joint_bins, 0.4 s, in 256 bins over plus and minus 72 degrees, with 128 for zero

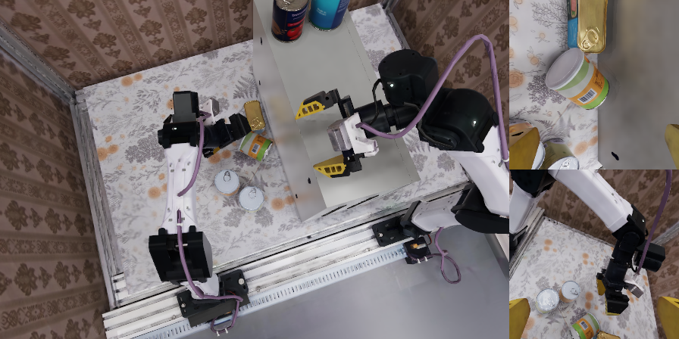R joints 35 90 122 -67 -42 -54, 227 -4 448, 10 90 -43, 90 11 43, 93. L joints -16 106 95 -60 35 -21, 380 115 176, 11 -61 -79, 0 -79 61, 92. Camera 76 153 1006, 23 -8 -97, -31 -95 0

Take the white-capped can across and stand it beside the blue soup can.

128 128 128 128 128 128 255 127 144 141 120 128 95 255
